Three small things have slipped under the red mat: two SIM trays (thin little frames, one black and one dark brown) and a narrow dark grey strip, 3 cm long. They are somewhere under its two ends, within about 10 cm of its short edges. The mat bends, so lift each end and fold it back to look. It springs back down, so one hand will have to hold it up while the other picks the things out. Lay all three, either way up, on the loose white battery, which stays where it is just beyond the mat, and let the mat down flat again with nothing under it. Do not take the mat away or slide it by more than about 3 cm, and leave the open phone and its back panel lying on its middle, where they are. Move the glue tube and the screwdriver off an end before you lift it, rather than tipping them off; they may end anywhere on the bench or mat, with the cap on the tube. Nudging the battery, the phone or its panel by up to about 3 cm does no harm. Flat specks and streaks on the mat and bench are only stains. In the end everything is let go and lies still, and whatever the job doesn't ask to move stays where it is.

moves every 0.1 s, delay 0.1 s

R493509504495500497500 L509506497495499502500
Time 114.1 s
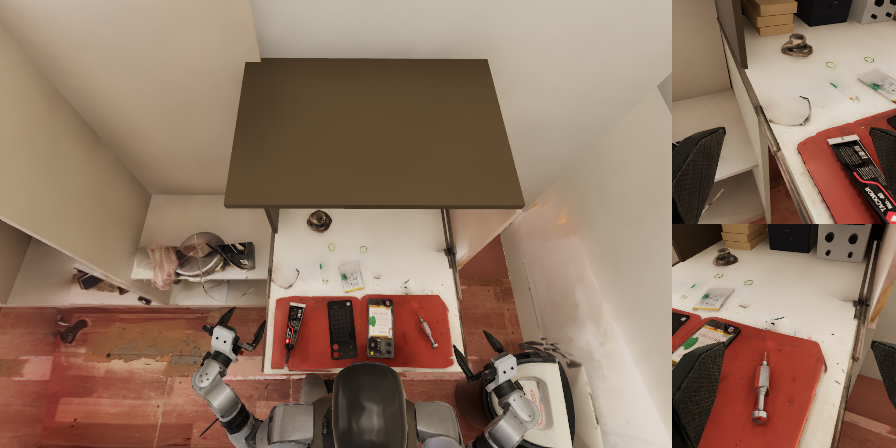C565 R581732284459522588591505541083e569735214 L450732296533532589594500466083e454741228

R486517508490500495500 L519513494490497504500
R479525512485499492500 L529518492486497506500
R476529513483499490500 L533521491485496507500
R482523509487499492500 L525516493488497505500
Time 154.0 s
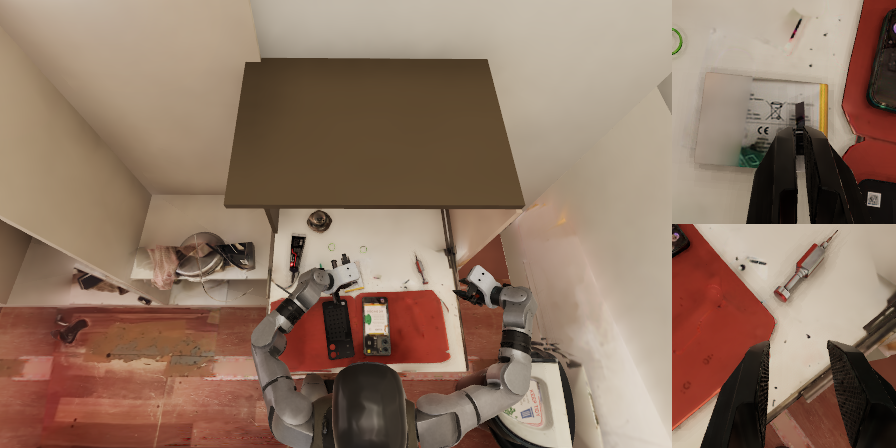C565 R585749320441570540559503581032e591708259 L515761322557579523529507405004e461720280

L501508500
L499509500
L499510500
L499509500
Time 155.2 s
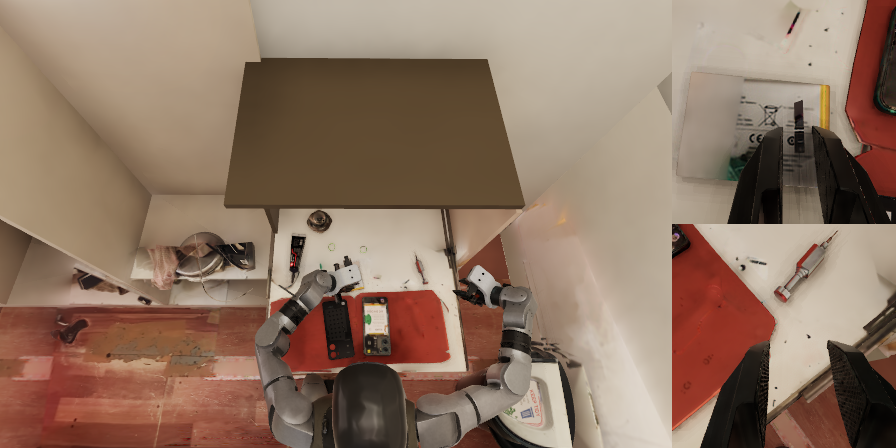C565 R585749320441570540559503581032e591708259 L516765322557579524529507405015e463721280

hold
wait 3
L499488499
L498477498
L508469485
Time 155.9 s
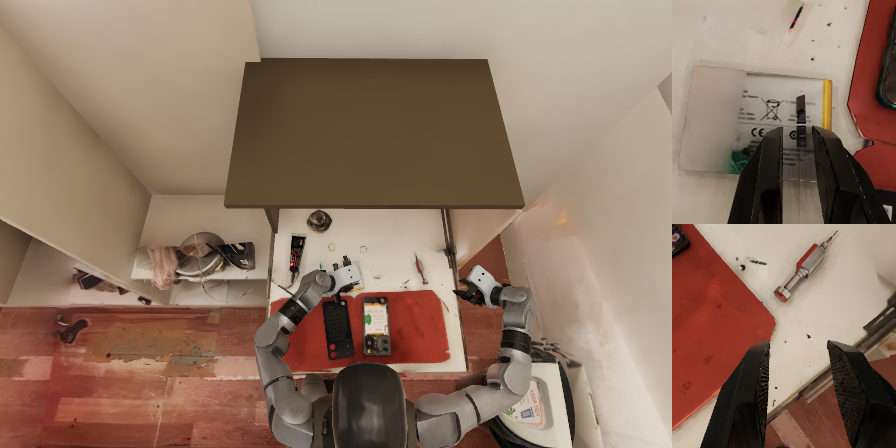C565 R585749320441570540559503581032e591708259 L515764322556579524530507405015e462721280

L520468473499501500500
L526474466
L525480466498500501500
L525483467499500501500
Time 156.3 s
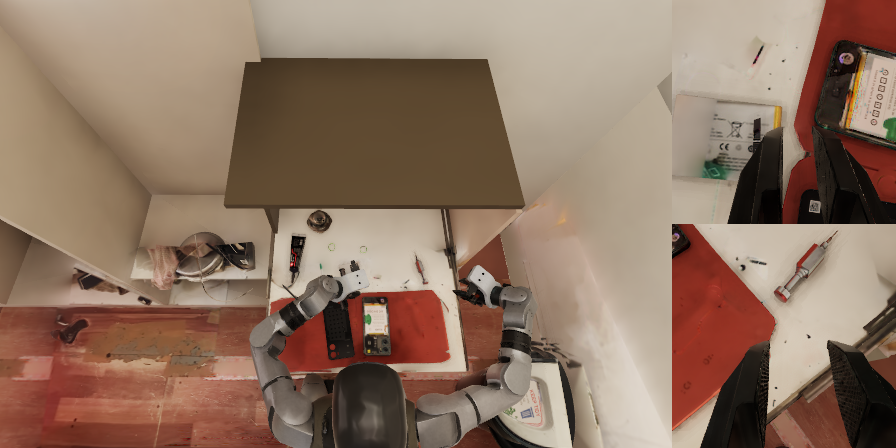C565 R585749320441570540559503581032e591708259 L521755314556580523530507405015e461719281

L524487467498500502500
L524491469
L524493470
L524496472499499502500
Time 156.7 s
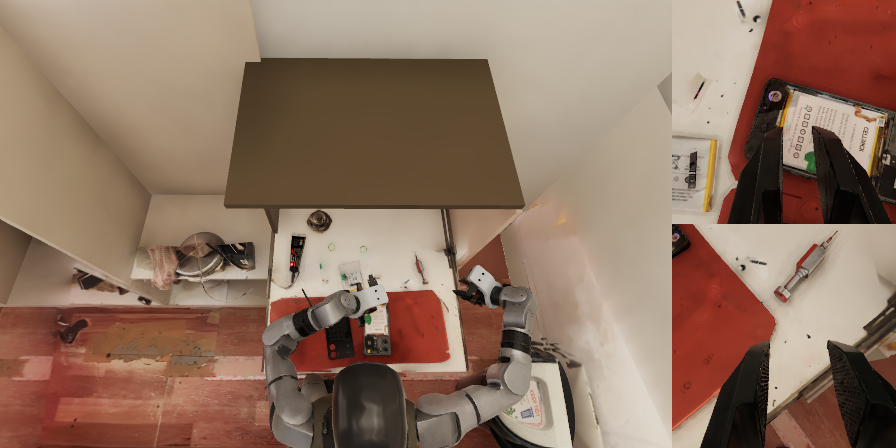C565 R585749320441570540559503581032e591708259 L531751302555581521529505404015e469722282

L525498473
L527500471
L530502470
L530503471497500501500
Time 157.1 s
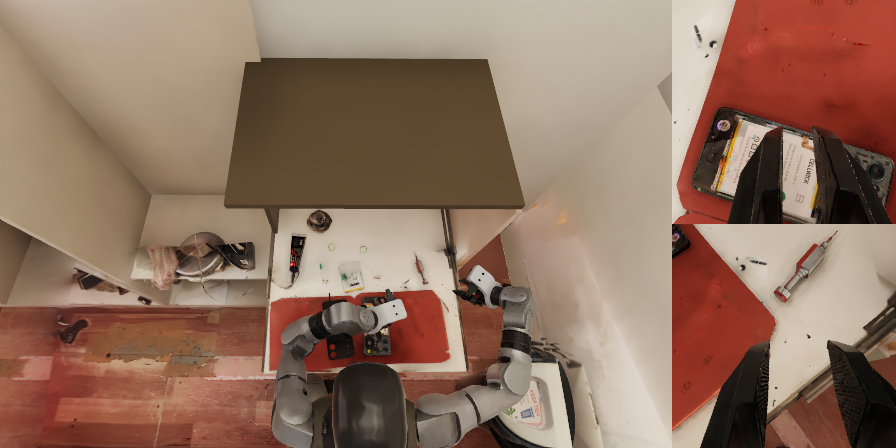C565 R585749320441570540559503581032e591708259 L542750293554581522530506405015e479725281

L530506472498500502500
L529509473497502505505
L530511474498504506505e526488500
L530512476498505507500e525482502
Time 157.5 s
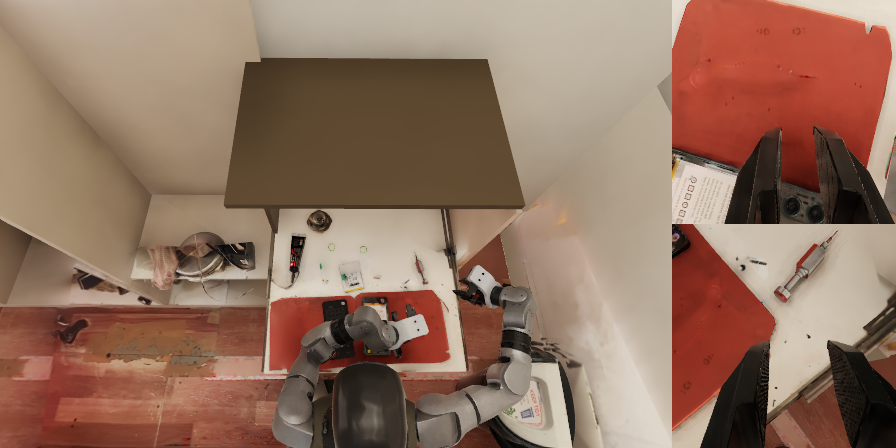C565 R585749320441570540559503581032e591708259 L553750283552583520529505404018e491726279

L530514477498505507506
L528514478497505507506
L521513487499503506500
L516511491499502505500
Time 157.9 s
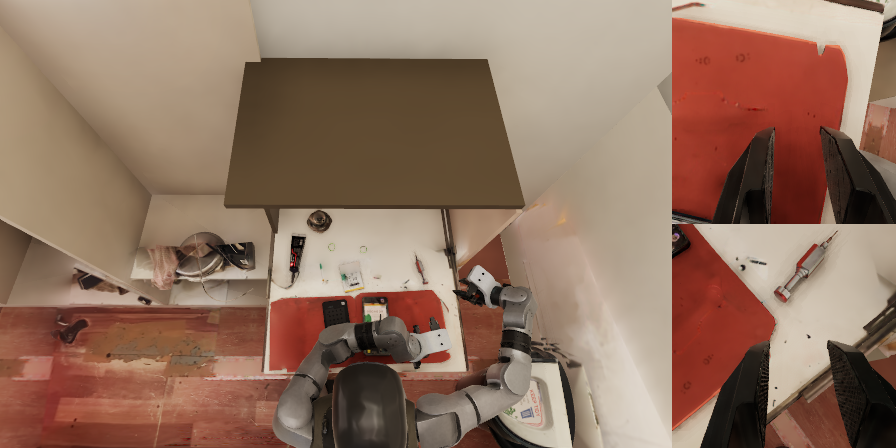C565 R585749320441570540559503581032e591708259 L564753276547587515522505403025e500720278

L513509493499502504500e514486497
L511507494499502503500e512486498
L508507494499501503500
L508507490498502502500
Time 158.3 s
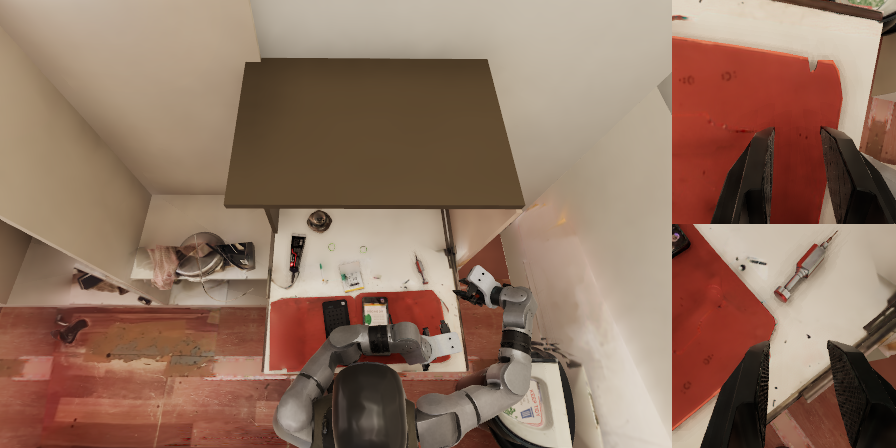C565 R585749320441570540559503581032e591708259 L569756274544589515520506402025e505715277

L507505493
L506505496500501502500
L506504496
L506504496500501502500
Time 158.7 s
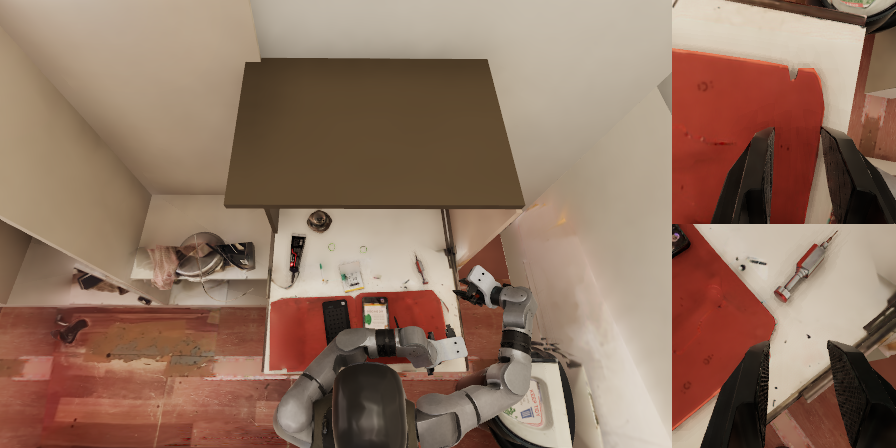C565 R585749320441570540559503581032e591708259 L572757272542590512518505402025e508713275

L503503498
L501502500
L500502500
L499502501
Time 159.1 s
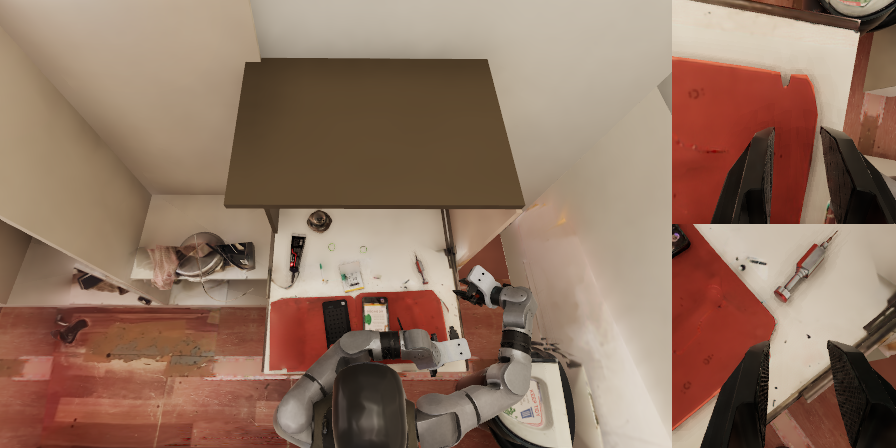C565 R585749320441570540559503581032e591708259 L573757271542590511518504402025e510712274

hold
hold
hold
hold
